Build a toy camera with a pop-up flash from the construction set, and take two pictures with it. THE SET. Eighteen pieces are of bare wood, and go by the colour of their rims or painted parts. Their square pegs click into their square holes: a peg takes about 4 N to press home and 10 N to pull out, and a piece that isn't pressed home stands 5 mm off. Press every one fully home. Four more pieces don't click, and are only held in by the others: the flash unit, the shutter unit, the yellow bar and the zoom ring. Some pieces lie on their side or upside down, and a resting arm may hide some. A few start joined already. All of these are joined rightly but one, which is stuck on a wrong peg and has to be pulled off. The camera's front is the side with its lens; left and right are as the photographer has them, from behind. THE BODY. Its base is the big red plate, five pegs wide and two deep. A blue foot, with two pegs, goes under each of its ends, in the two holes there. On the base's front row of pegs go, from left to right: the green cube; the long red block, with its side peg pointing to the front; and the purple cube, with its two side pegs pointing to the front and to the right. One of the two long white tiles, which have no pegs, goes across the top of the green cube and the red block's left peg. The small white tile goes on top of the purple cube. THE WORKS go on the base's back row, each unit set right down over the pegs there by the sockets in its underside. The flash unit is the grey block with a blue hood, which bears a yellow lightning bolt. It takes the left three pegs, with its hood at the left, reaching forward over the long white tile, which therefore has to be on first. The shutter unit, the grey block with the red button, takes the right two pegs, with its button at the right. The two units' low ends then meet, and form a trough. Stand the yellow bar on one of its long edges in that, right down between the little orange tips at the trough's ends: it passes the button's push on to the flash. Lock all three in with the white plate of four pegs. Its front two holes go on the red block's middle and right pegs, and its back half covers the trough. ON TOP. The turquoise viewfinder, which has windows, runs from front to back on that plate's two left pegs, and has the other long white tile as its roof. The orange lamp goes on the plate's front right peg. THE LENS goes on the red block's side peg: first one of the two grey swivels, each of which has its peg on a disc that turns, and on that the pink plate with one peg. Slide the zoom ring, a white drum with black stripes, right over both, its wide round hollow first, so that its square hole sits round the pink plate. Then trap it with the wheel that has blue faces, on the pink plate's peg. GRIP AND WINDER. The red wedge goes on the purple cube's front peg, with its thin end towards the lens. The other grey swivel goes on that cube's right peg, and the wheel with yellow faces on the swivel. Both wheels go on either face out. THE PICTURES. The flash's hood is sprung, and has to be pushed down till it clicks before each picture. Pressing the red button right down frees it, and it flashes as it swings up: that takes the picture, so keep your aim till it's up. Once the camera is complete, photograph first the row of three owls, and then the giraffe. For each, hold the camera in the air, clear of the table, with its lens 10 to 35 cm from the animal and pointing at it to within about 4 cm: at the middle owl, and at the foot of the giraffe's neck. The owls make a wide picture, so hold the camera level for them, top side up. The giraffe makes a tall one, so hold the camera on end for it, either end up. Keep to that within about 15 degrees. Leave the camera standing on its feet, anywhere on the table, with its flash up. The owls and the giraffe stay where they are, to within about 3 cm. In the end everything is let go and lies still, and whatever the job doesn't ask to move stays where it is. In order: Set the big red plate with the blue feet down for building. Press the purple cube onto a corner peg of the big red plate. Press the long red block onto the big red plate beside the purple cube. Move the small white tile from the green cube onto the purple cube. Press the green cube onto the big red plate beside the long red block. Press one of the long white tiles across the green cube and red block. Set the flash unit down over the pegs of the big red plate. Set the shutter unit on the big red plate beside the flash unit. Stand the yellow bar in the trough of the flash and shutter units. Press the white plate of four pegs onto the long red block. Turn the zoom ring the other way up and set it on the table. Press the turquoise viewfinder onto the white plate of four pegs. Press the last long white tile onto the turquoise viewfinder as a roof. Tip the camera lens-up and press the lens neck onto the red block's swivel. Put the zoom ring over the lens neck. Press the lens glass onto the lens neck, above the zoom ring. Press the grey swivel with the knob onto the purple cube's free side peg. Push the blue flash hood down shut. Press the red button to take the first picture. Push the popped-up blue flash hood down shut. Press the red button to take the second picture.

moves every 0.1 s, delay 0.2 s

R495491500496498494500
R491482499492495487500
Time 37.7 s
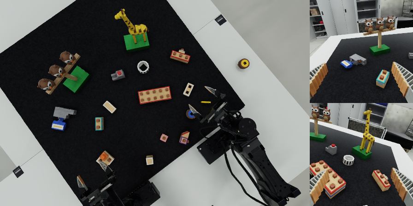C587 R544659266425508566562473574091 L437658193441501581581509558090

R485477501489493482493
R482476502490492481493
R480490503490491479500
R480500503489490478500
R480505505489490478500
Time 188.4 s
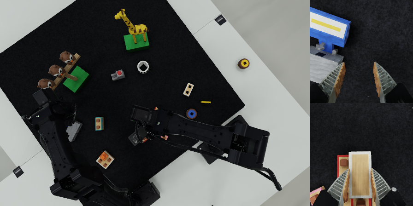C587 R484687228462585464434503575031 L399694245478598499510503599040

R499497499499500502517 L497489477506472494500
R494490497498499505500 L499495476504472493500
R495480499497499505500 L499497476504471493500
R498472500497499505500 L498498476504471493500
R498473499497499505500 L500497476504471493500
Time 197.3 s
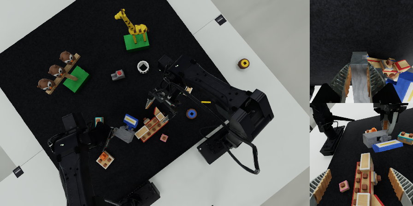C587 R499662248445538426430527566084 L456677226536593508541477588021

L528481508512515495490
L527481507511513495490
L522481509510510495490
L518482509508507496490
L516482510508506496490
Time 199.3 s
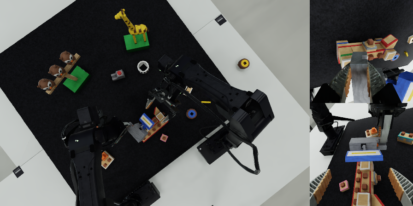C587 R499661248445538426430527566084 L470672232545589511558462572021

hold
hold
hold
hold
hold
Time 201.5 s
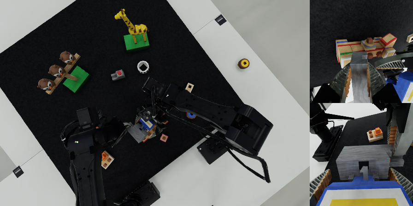C587 R487671232446539425430528565084 L470671232545589512558461572021

R495497504502500504500
R495498503501500504500
R495498503501500503500
R496498503501500503500
R497498502
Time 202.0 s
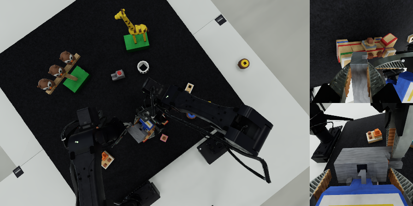C587 R486671232445539426430527566084 L470671232544589511558462572021

R498498502
R498499501
R498499501
R499499501
hold
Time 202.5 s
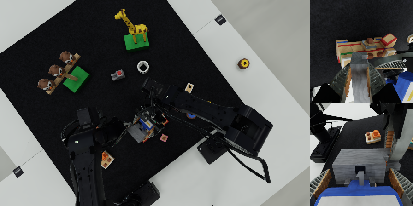C587 R485671233445539426429525566084 L470671232544589511558462572021

hold
R499499501500500500460
R499499500500500500460
R500501501500500500477 L502499500
R500501500500500500481 L503498502
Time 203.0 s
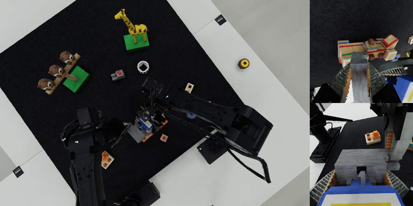C587 R485670233444538426429525566064 L469671231543590511558463572022

R500501499500500500481 L502498502
R500501499500500500481 L502498502
L502498501
L502498502
L502498501502501498514
L502498501502501498510
L502498501502501499509
hold
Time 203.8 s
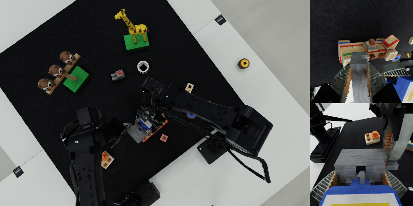C587 R485670233444538426429525566063 L470671232544589511558462572027

hold
hold
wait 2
R503505500 L494492498
R505509501 L490484497
R505509501 L478480492501502506500
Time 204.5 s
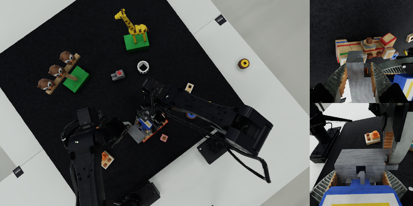C587 R485671233444538426429524566063 L470671232545588512558461571032

R504507501 L466478487504503511500
R503505502 L462482484504504513500
R509496508500501492490 L458491477502505518500
R516489514501501485490 L455499475501507521500
R515487514501501485490 L462503478500506519500
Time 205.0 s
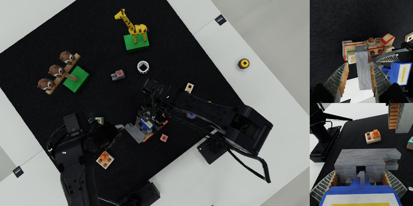C587 R486672232444538426429525566063 L463664229540590516562460567032

R517487509501500482490 L460507475499507520500
R522493499499500477490 L457509475499507523500
R519496497498500479490 L463509480499506520500
R517497493498500478490 L460508478499506522500
R517497488498500476490 L457508477498506524500
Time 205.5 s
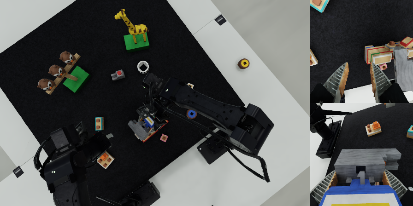C587 R490667236451549428435535568063 L452663220523596517574471561032

R514498489499500479490 L461508479498504520500
R514498488499502478490 L459506477497505522500
R514499488500503475490 L457506475496505524500
R512498490500503479490 L463506478496504521500
R511497488501503478490 L471503486496502516500
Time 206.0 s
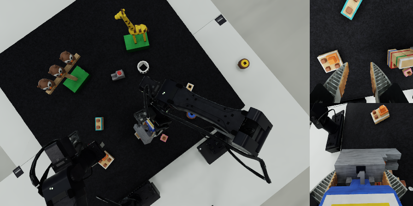C587 R493666232463558428445549567063 L442665212505598517582487555032

R513499487502505475490 L479502495497501511500
R513499484503506473490 L483503498497500507500
R513500483505507471490 L486503497497499506500
R513501483506509471490 L488503497497498505500
R513501484508510471490 L488503497497498505500
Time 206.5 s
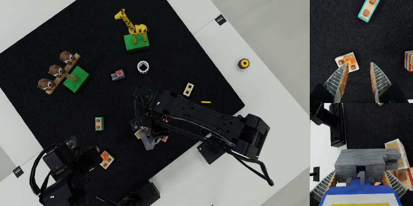C587 R496666225477568430461559570063 L437665208494598516585497552032

R512502485509512472490 L490503497498498504500
R511502486511513473490 L493503498498499502500
R510502488513514475490 L496503499
R510502488514515476490 L499503500
R509502489515517477490 L500502500
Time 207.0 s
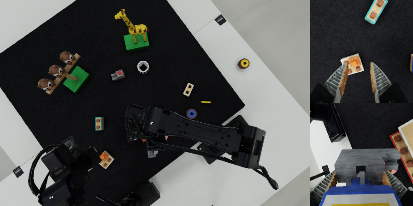C587 R499668216493579439487560579063 L434665207489598515585502553032

R508502490516518479490
R506501492518520481490
R504501493518520483490
R503500494519522486490
R502500495519523488490
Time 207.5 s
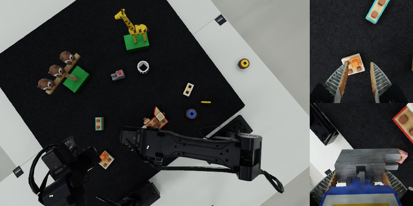C587 R501669207504589455517544588063 L434665207489598514585502553032

R500501497520524490490
R496499498520524493490
R492498501520525496490
R490498503519526498490
R488500509519527500490
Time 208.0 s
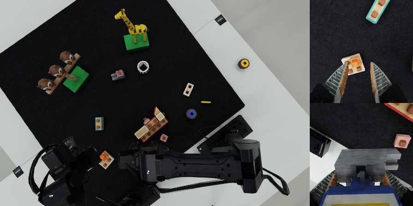C587 R502670201507595470540524588063 L434666207489598514585502553032

R486501513519527502490
R480502526518527503490
R476502536517526505490
R475504547514521505490
R479505553512516504490
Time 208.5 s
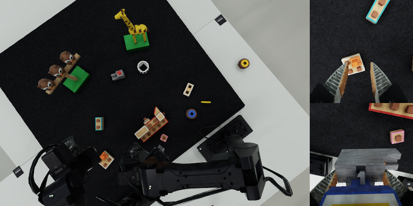C587 R499670200502599486565510576063 L434666207489598514585502553032

R484503546510510503490
R488502540508505502490
R490501535507502501490
R492500528505500501490
R494500522505499500490
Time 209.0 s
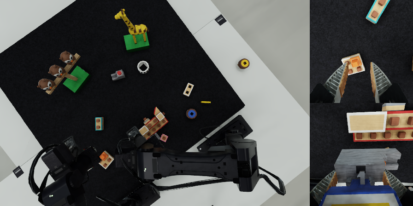C587 R494672214497600494577507563063 L434666207489598514585502553032

R496499516505499500490
R497498512505498500490
R497498511505498500490
R498504509505499500490
R499509508505499500490
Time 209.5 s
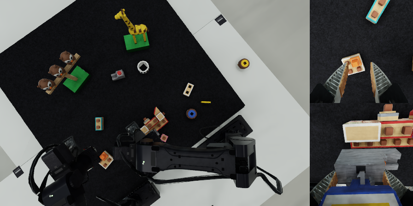C587 R493673218496600494578507563063 L434666207489598514585502553032

R500513506504499500490
R503515504504499499490
R504514504504499499490
R502512504503499499490
R501511505503499500490
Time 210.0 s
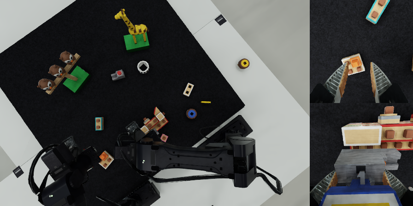C587 R492676218496600495577506563063 L434665207489598514585502553032

R501511505503500500490
R502512505503500499490
R502508505503500499490
R502506505503500499490
R502505505503500498490
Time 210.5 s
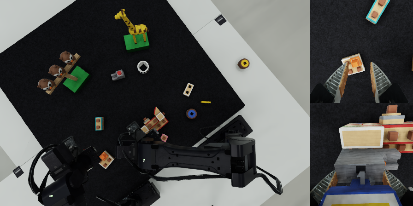C587 R492679218495600496577507563063 L434665207489598514585502553032

R504505505503500498490
R504505505503499498490
R504504505503500498490
R503504504503500498490
R502503503
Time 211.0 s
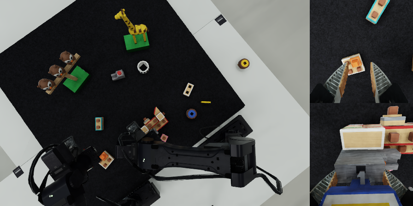C587 R492679218494600496577507563063 L434665207489598514585502553032

R502502502
R502501501
hold
hold
hold
